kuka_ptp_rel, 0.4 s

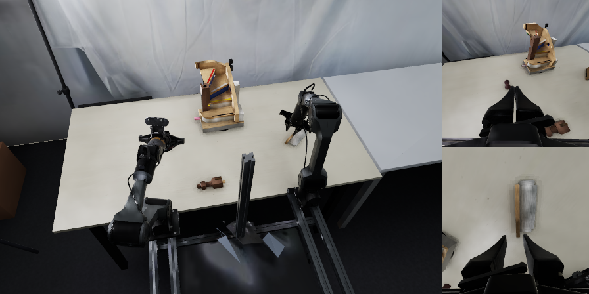R joints -11 103 -60 9 49 33, 321 -336 80, 11 7 -99, -75 -65 -13, 32. L joints -16 42 -34 1 30 -2, 243 227 262, 82 -22 -53, -26 -96 -1, 0. Camera -560 166 1146, 62 -12 -78, -18 -98 0

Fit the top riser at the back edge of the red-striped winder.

R: PTP_REL {A1 0.16, A2 1.19, A3 0.53, A4 -0.06, A5 -1.20, A6 0.39}
R: GRIP(32.0)
